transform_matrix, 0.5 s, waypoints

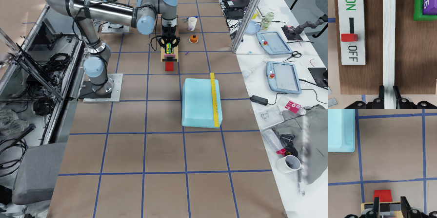R 463 -277 258, -1 -4 -100, -100 2 0, 33. L 491 361 112, -1 2 -100, -100 3 1, 15. Camera 434 -1117 997, 0 49 -87, 100 -1 -1
right matrix: -0.018 -1.000 -0.006 0.463 -0.999 0.018 -0.043 -0.277 0.043 0.005 -0.999 0.258; gripper: 0.033
left matrix: -0.026 -1.000 -0.005 0.491 -0.999 0.026 0.023 0.361 -0.023 0.006 -1.000 0.112; gripper: 0.015

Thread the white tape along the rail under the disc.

right matrix: -0.019 -1.000 -0.006 0.463 -0.999 0.019 -0.041 -0.277 0.041 0.005 -0.999 0.258; gripper: 0.032
left matrix: -0.026 -1.000 -0.003 0.490 -0.999 0.026 0.021 0.294 -0.021 0.004 -1.000 0.113; gripper: 0.000
